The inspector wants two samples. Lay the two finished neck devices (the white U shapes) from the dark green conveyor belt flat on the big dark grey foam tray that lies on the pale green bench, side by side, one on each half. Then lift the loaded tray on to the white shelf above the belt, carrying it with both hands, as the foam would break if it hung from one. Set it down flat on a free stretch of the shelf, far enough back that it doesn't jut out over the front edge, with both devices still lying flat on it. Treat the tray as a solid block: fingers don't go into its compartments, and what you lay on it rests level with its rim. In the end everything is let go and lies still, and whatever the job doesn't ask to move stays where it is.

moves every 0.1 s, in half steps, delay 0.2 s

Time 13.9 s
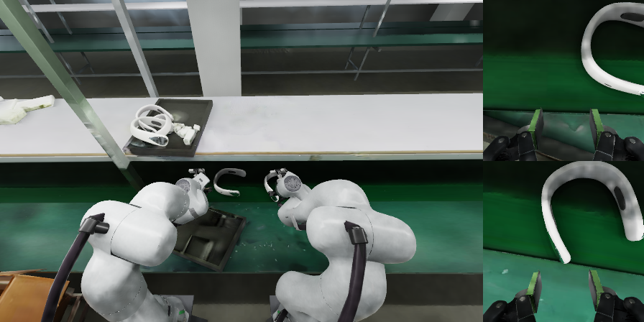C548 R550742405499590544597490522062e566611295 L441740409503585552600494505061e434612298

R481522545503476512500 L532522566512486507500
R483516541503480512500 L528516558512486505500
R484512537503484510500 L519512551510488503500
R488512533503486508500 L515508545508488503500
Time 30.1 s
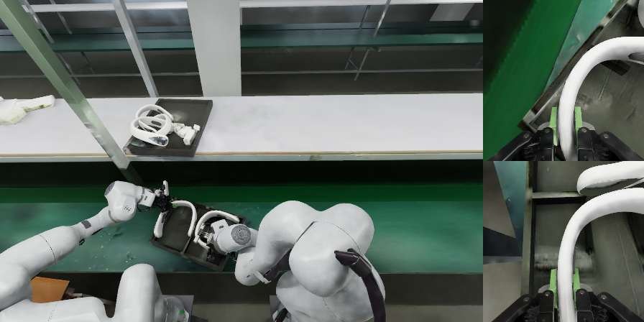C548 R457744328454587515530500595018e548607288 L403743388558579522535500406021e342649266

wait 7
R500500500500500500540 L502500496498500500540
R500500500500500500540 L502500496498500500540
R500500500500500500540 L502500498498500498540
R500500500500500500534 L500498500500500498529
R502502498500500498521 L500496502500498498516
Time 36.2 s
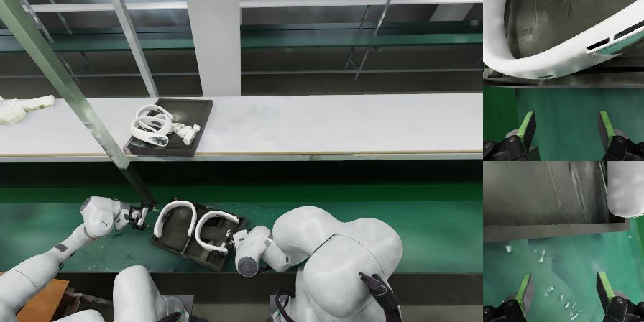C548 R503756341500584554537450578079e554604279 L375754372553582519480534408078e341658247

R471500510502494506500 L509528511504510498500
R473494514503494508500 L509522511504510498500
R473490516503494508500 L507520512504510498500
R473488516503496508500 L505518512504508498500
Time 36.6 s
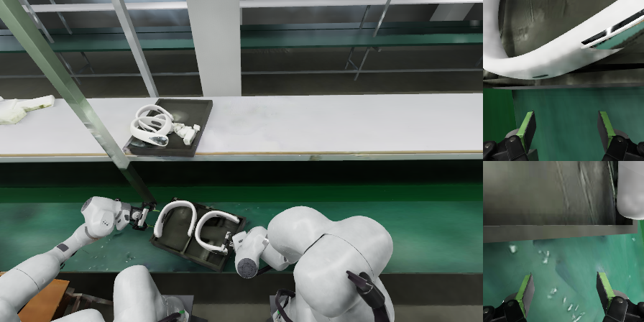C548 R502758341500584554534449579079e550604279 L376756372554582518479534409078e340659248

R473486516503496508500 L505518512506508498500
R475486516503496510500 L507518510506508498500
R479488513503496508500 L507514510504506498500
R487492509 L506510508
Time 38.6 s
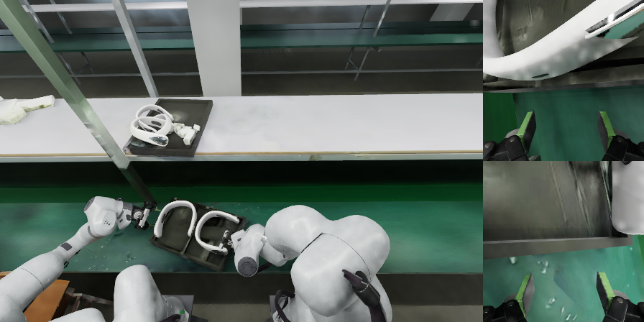C548 R499756343495583555534449579079e549605280 L376758374555581518476537410078e338664250

L504498498
L506498498
L506498498
L504498500
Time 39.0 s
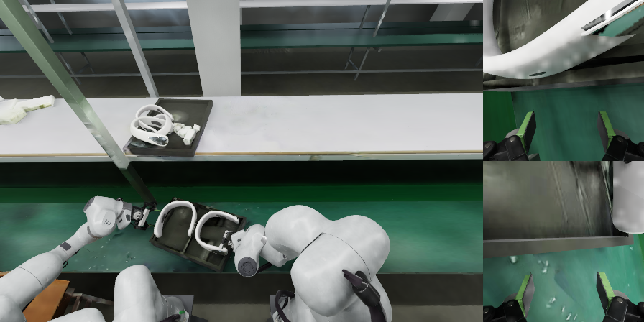C548 R499756342495583555534450579079e549605280 L376758374554582518475536410078e339663250

hold
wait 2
R492506503498502504500 L512502503498500496500
R482514503495502510500 L524508506496500494500
R470524500491500515500 L535514508491500491500
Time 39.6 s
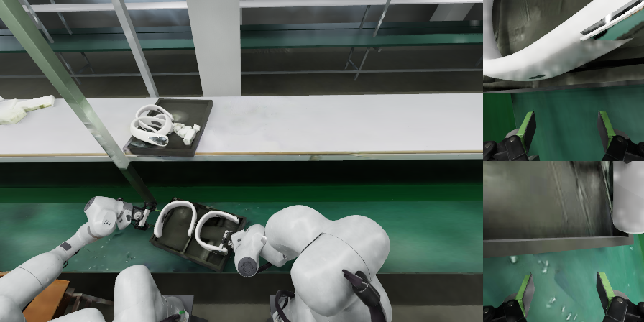C548 R499756342495583555535450579079e549605280 L376758373555582517475536410078e339663250

R462534504487500515500 L543520511487498487500
R464540508487500511500 L543522515487498485500
R465544510486500507500 L539522518487498487500
R473538510492498501500 L525518518489498489500
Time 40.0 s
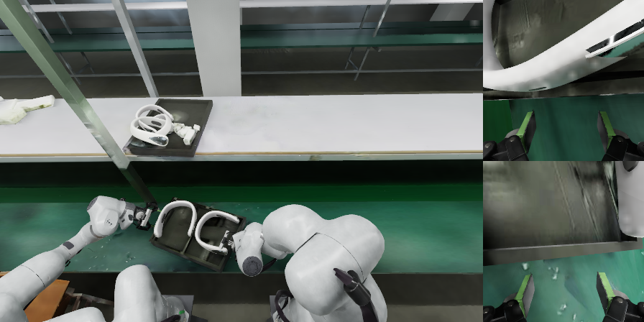C548 R495757341486584552540457581079e545605280 L380759373556581515475534409078e338663251

R483532509494500496500 L513512519493498490500
R493522508496500494500 L507508516495498492500
R499514508498500494500 L503506514495496492500
R499508508 L505506514495496492500
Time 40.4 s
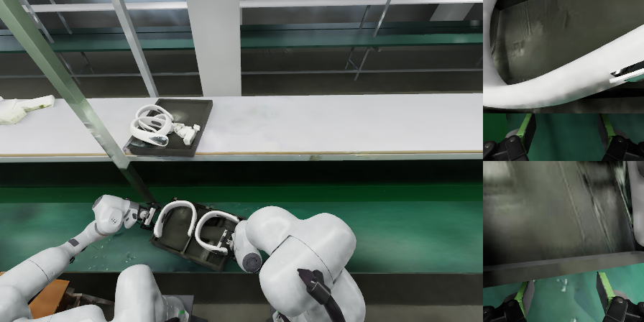C548 R491761341483586549542462582079e533607281 L384761374558580512475531408078e338663255

R499506508 L505506512495498492500
R489506511 L515506509498498494500
R481508511 L524504506
R467496520504498500500 L536498500499502492500
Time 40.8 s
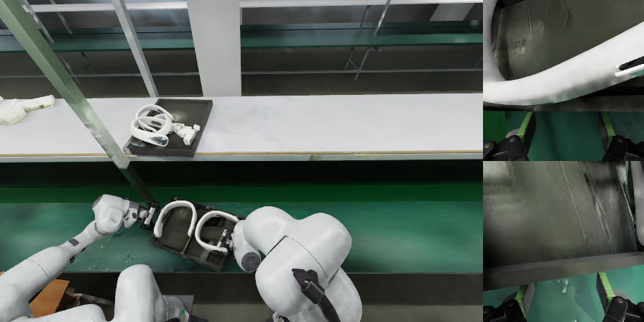C548 R491762341483586548542462583079e531608281 L384761374559580511477530408078e337663256

R454482529508496505500 L542492493499502488500
R440474536513496509500 L549488489499502486500
R428466541515494511500 L559484486499504484500
R421460547517492513500 L565482486499506484500
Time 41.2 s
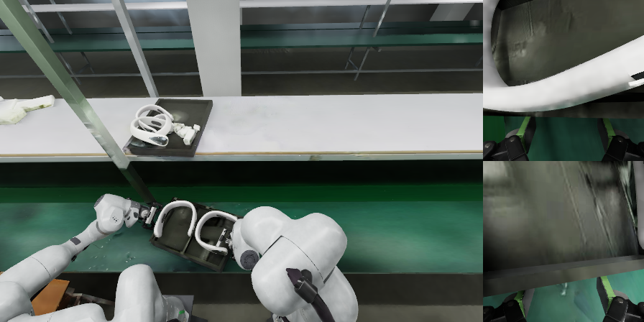C548 R491762342484587547541462583079e529608281 L385762374560579510477529407078e337663257

R413454552519492515500 L573478483499506482500
R413448552519492515500 L575474483499506482500
R413442550519494515500 L579468481501508482500
R415430548519494515500 L583458479499508482500
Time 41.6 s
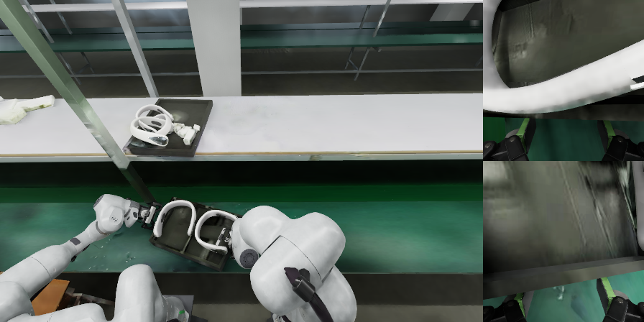C548 R490762344483586548540461583079e529609281 L385761374561579511479529407078e337663257

R417418549519494515500 L585446477499508482500
R419404545517494515500 L585434475499510482500
R418390535515494517500 L582428469497510482500
R417388525513494519500 L580432465497510484500
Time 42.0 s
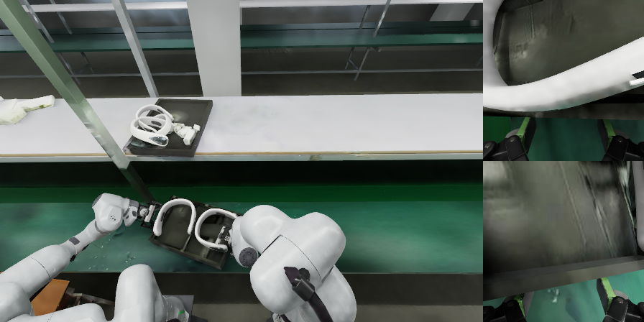C548 R490761346484585549539459583079e530608282 L384759376561578512480530407078e337663256

R421388515511494521500 L578438463495510484500
R422400507509494521500 L580450465495510486500
R424412501507494520500 L582458469497510486500
R426422503507494518500 L584468469497510486500
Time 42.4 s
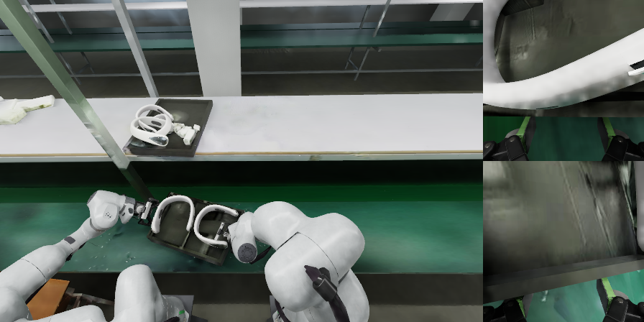C548 R489755349484585550538458582079e537606281 L383752376563577513481531407078e338662254

R428430507509494517500 L584474469497510486500
R428434507509494517500 L584476469495510486500
R428438509509496515500 L582476469497510488500
R426438509509494515500 L582476469497510488500
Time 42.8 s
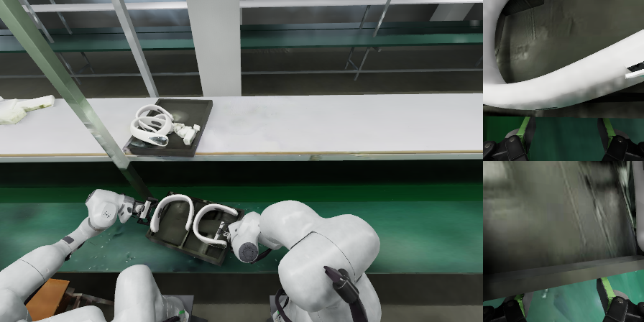C548 R489752348483585550538459583079e543605281 L383750376563577513481531407078e338662254

R427438511509494515500 L582476469497510488500
R426438509509494515500 L582476469497510488500
R426438509509494515500 L582478469497510488500
R426432507509494515500 L584472463497510488500
R426424505509492515500 L583468457497512488500
R424410503509492517500 L583452455495512486500
R422396501509492517500 L585440452495512486500
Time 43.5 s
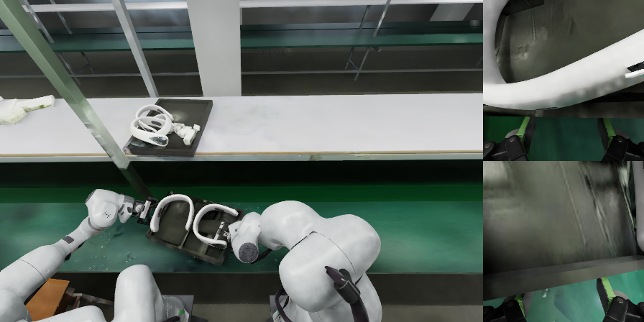C548 R489752348483585550539459583079e545605281 L383749376563577513480531407078e338661253

R422380499509490519500 L583424455495512486500
R420366497509488521500 L579414457495512486500
R422380497509488521500 L584432459495510488500
R424376495509488521500 L580432463495510488500
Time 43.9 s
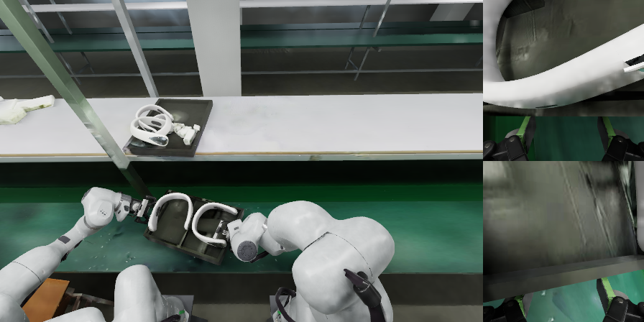C548 R488747348483585550538459583079e552604279 L383743376564576513481532407078e339660251

R423372493507486520500 L576428467495510488500
R425364491505486520500 L574416465495508488500
R425378491507486520500 L574432465495508488500
R427374487507484522500e620526470 L574428465495508488500
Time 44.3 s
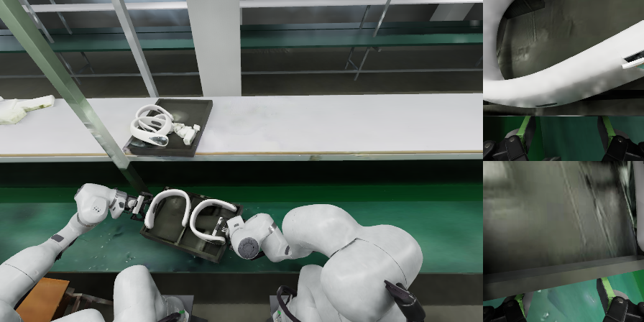C548 R487739348481585550538459583079e564604276 L382734376564576513481532407078e341657249

R431368482505480520500e632536470 L578420459495506488500
R431358480505478520500 L579404455495504488500
R430374478503478520500 L579422455495504488500
R432366472503476522500 L581414447495502488500
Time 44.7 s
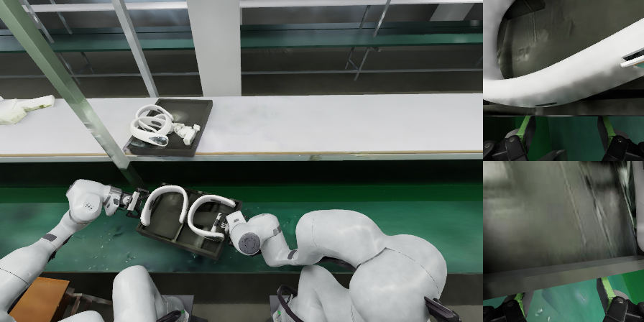C548 R487730350479584551537459583079e576607271 L381724375564575515483533407078e342654246

R436362470501472520500 L586408440495498488500
R436348468501468520500 L588390432495496488500
R434370464501472520500e619572506 L586414438495498490500
R429366460501468520500e615580519 L586410436495496490500
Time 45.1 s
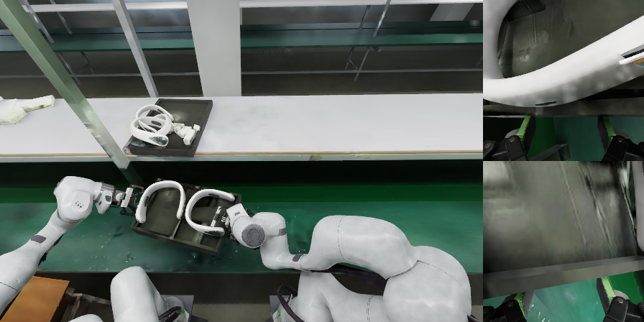C548 R487718352476583550533459585079e590612267 L380712372564574518487534407078e345652240

R425360457497466520500 L588408434493496488500
R423384459497468520500 L587428444493498488500
R421374459497466520500 L587416442495496488500
R425370457495464520500 L592408442495496488500
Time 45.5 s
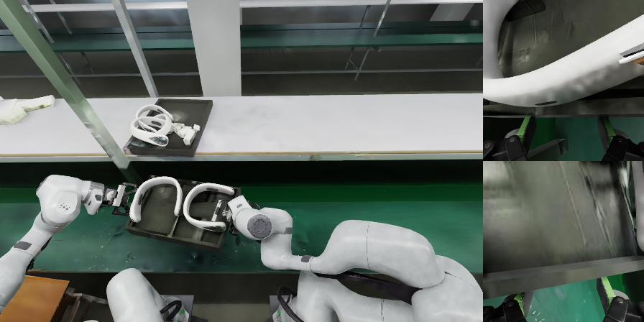C548 R488705353472582549528458586079e603620265 L380698367563575522492535407078e350649231

R431358458495462520500 L598392438495494488500
R429380454495466520500 L597416448495498486500
R443384450495466522500 L611420453497498490500
R457388447496466524500 L622422458497498490500
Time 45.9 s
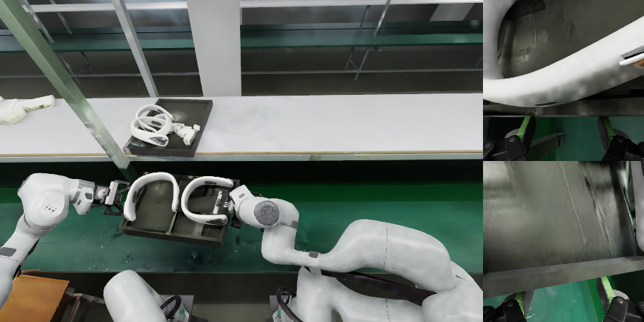C548 R489692355468582547523459588079e612627265 L380686361560575526498534406078e356646225

R481386447496464528500e580612527 L646418467498498494500
R470406444496468528500e568600530 L634436471498500494500
R482408439496466534500 L645438475498500496500
R494412438496464536500 L659438480498500496500
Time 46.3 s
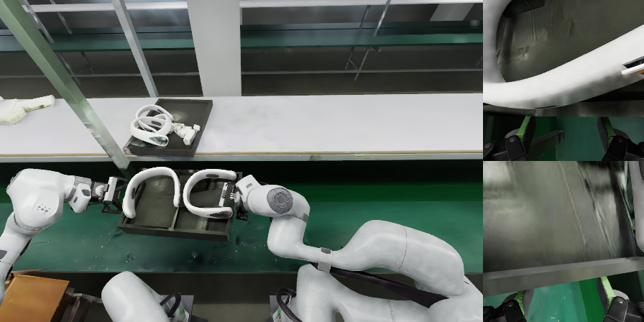C548 R494680357464581546519458589079e619636264 L386675359556577529502533406078e360644221

R478430439496466534500 L643450483498502494500
R490426441496464536500 L656444488500500496500
R496424442496464536500 L664440494500500496500
R478438441494466532500 L644452495
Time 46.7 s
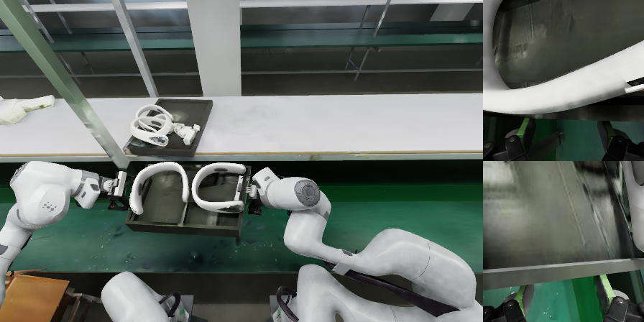C548 R505671358457578546517458589079e627650260 L396668358552580530504532405078e362641220

R486432443494466534500e526580500 L656444500500500496500
R484434443494466534500e520568495 L655444504500502498500
R466448444494468530500 L634452503
R471450448494470528500 L639448505502502496500
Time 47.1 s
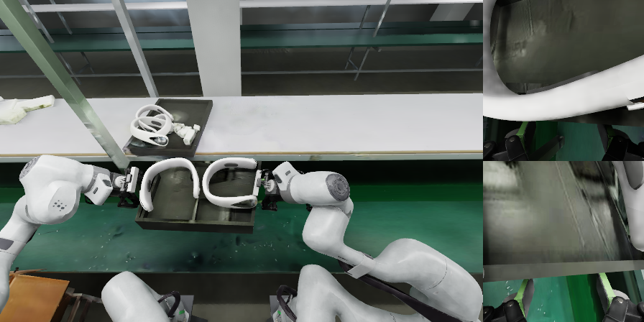C548 R516663358450574545516457589079e631661255 L407662357548582531506532405078e364638221

R467452448494468528500e508532501 L635446505502502494500
R485438451494468526500e506524498 L657428506501502492500
R469450452494470524500 L641434505503504490500
R485444457493472520500 L655420508503504490500
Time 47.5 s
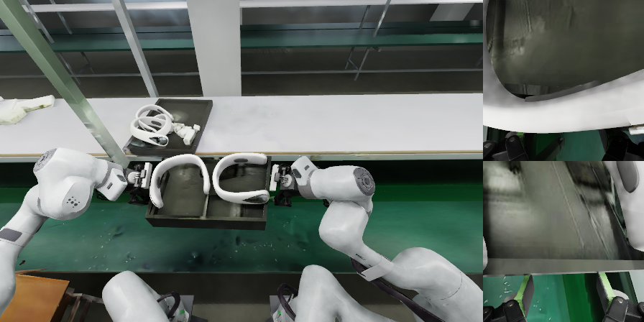C548 R526656359444571544515457589079e631665249 L417658358543585531507531405078e366634224

R457458453493472518500e500496506 L627434506503506488500e485480551
R459452453493472518500e498490506 L633428506505506488500e482480557
R463450456493472518500 L639422505505506486500
R449462457493474514500 L622430502505506486500
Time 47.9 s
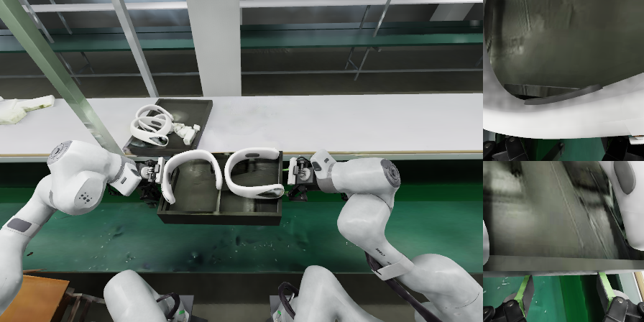C548 R537650360442569543515457589079e630666244 L428653358542586530507530405078e367631228

R453458461493474514500e495474508 L629424504505504488500
R435468460493474512500e492468506 L610434503505504488500e487484553
R448462465493476512500 L624426502505504488500e490478561
R460460470493476510500 L636420503505504486500
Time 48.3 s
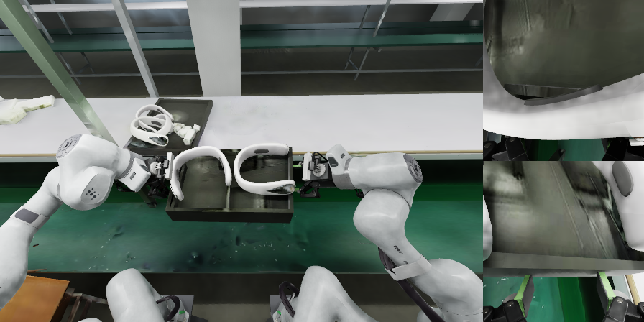C548 R545645360439567543515457589079e630665241 L437649359542585530507530405078e365629233

R444468470491476511500 L622426502507504488500
R446464471491474511500e493460514 L625424504507504490500
R428472471491474513500e491458513 L606432503509504489500e494482559
R432470472491476513500 L610430503509504489500e494482563
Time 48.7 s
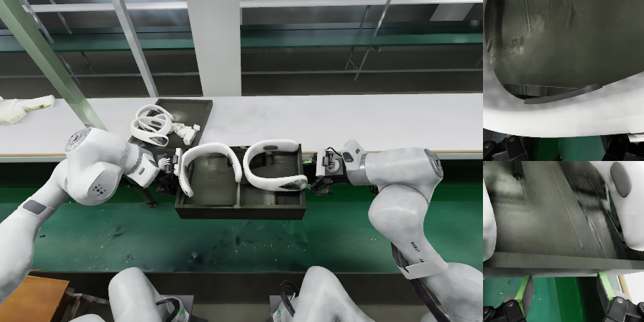C548 R553640361439567543515457589079e628663239 L445645359543585529508528404078e365627238

R432474474491476511500 L612430503509504489500
R432474474491476511500 L612430501507504490500
R426474475491476513500 L608432503507504490500
R416478473491474515500e495468522 L596436502509504489500e496486560
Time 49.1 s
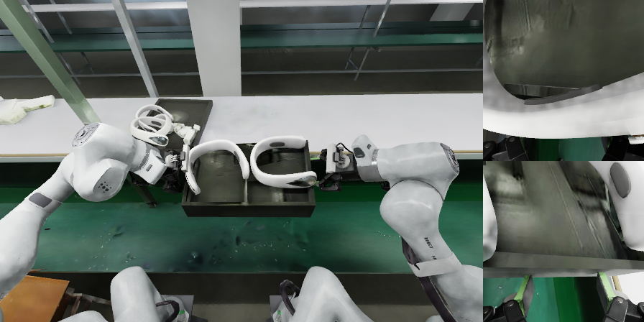C548 R560636361440567543515456589079e627660237 L451641359544585529508528404078e364625242

R410482472491474515500e495470520 L592440500509504489500e492490559
R408486472489474515500 L588442496509504489500
R408488472489474515500 L588442496509506489500
R406488474489474515500 L586442495509506489500
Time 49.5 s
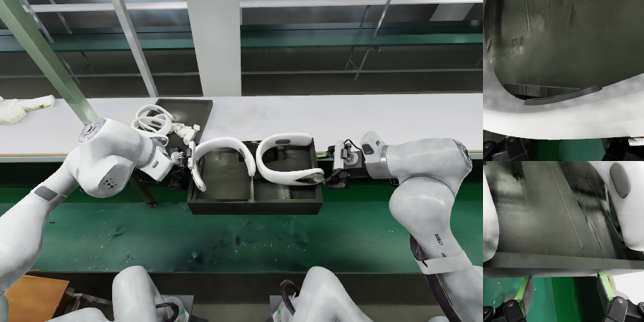C548 R564634362440567544515456588079e626658237 L456639359543585529509528404078e364624246

R406486474489474515500 L586442497509506489500e493494555
R406486474489474515500 L586444497509506489500e492494559
R402488474491474515500e499478522 L582446497509506489500
R396490475491474517500e499480522 L578448497509506487500
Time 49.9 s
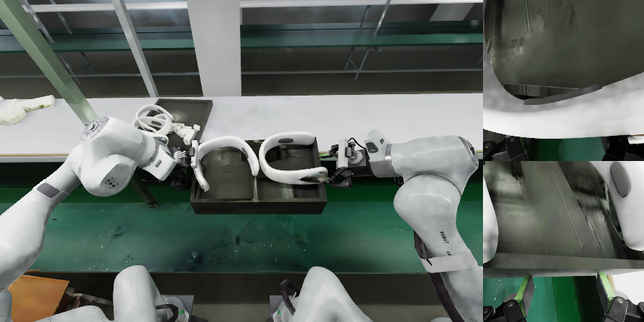C548 R567633362441568544515456589079e625657237 L458638359543585529509528404078e364624249

R392492473491474517500 L572450495509506487500
R388494473491476517500 L570452496509506487500
R388492473491476517500 L568452496509506487500
R388492473491476517500 L570452496509506487500
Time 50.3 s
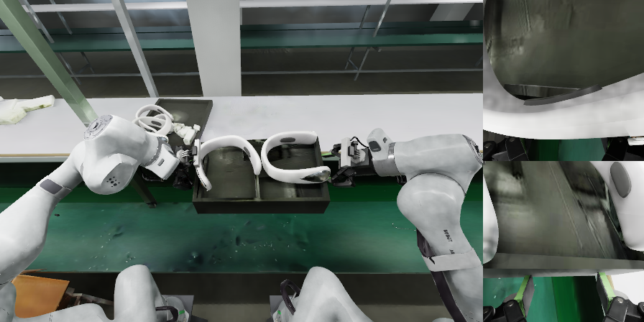C548 R568632362441568543514456589079e625656237 L459637359543586529509528404078e363624251

R388492473491476517500 L570452496509506487500
R388492473491476517500 L570450496509506487500
R388492473491476517500 L570450496509506487500
R386492471489470515500 L568448494509506489500
R382490471485466515500 L565446490509506489500
R387492481485466515500 L568444504511506489500
R389492493485466515500 L573440519513506489500e501490554
R399494518485470515500 L581440551517506491500e513480571
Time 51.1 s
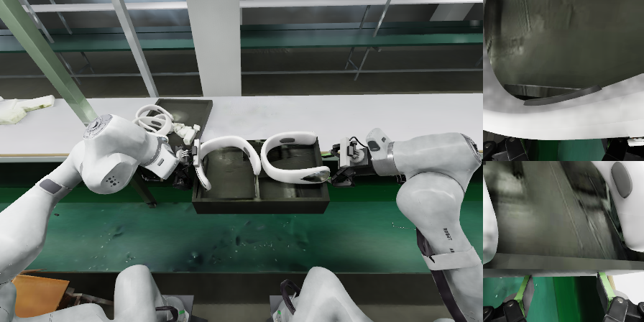C548 R567633362441569542513457589079e625655237 L459637359543586528509527404078e363624252

R408494538487472515500 L587440577517506491500
R407492526489472515500 L585442569517506491500
R410492540491474513500 L587442579517504491500
R413492550493476512500 L588442587520504493500
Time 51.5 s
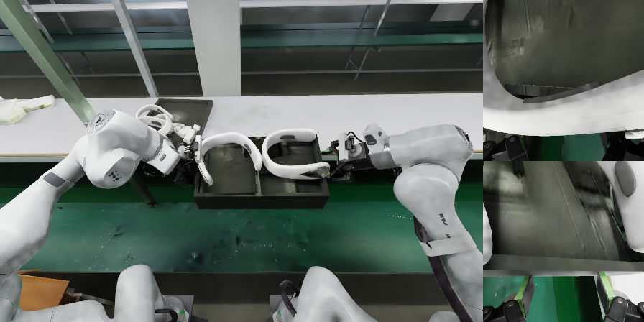C548 R569634368440570539512460591079e625651242 L460636364543586529509528404078e363623256

R411492550495478510500 L588440587522506493500
R414494562495478510500 L590442596522506493500
R414494568497480510500 L593442600520506493500
R414494568497480510500 L592440598520506493500e563464576
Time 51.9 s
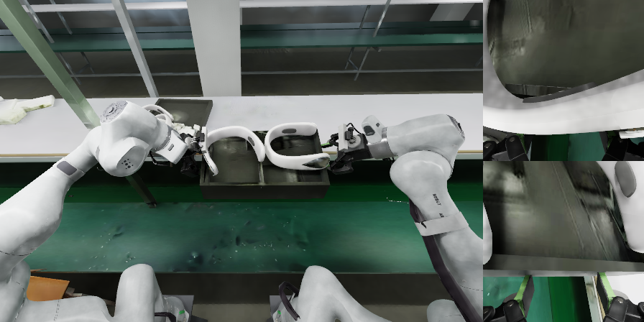C548 R572634377440570538512461591079e624647248 L463635373542586530509529405078e367619263

R413494574497480508500 L594440598518506493500e567466578
R413492578497480508500 L596442598518506493500
R409490574497480508500 L594442590517506491500
R405490576497480510500 L592444588515506491500
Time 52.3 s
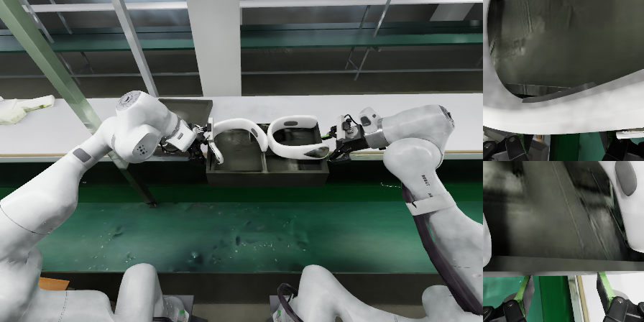C548 R575635389441571539513460591079e624643257 L467635386541586531509530405078e374615271

R403492580495480510500 L590446588515508491500
R401494574495480510500 L589448580513508489500
R401496578495480510500 L589450582513508487500
R399498583495480508500 L588452585513508487500
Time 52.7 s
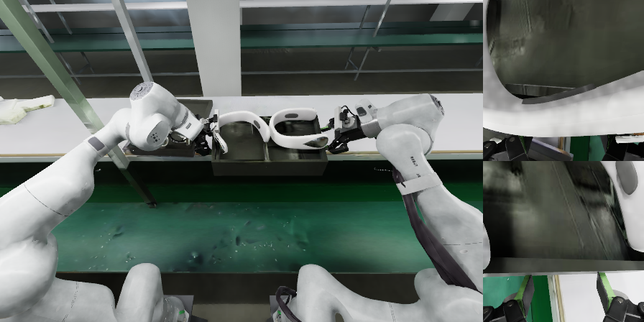C548 R578635402443571540513460591079e622640267 L469635398540586532509532406078e381612279

R397498579495478510500 L585452581511510489500
R395500581493478510500 L584452585511510489500
R393502583493478510500e451488617 L584452587511510489500
R392502573493478510500e451492609 L583452577511510489500
